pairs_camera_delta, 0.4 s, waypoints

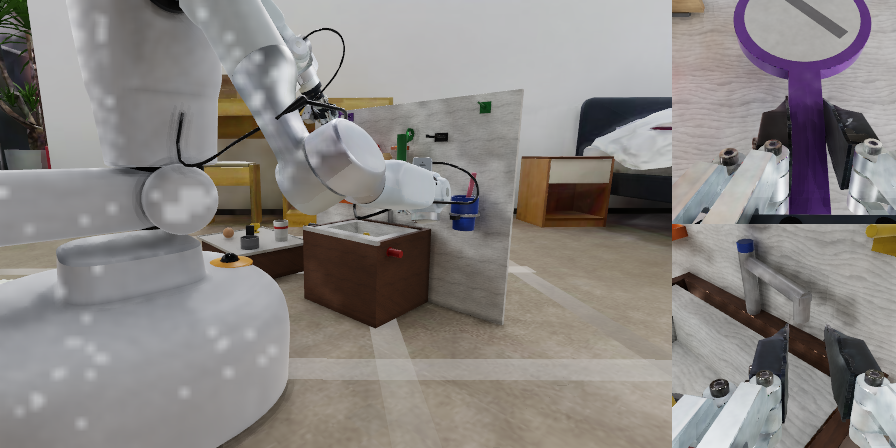R 213 -42 1055, 9 7 99, 100 2 -9, 19. L 8 -293 1224, 46 67 58, -70 -13 71, 18. Camera 448, 0 -98 -18

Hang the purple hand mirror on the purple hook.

R: position x=+0 y=+0 z=+0 rotation rx=-0.1 ry=+0.0 rz=+0.0 grip=-1 | L: position x=+10 y=-2 z=+9 rotation rx=+0.1 ry=+0.0 rz=-0.1 grip=-16
